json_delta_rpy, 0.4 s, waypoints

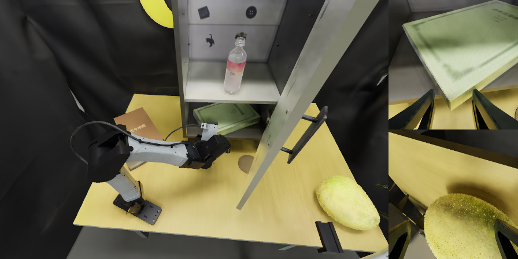R 382 -539 95, 36 61 -70, -78 -22 -59, 97. L 347 138 160, 88 21 -43, 24 -97 2, 46. Camera -111 1 781, 58 26 -77, 41 -91 0

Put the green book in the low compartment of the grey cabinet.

{"right": {"position": {"x": 0.1, "y": -0.1, "z": 0.1}, "rotation": {"roll": -0.1, "pitch": -0.1, "yaw": 0.1}, "grip": 1.00}, "left": {"position": {"x": 25.4, "y": 40.4, "z": 2.4}, "rotation": {"roll": 0.6, "pitch": -0.6, "yaw": 4.9}, "grip": 0.46}}
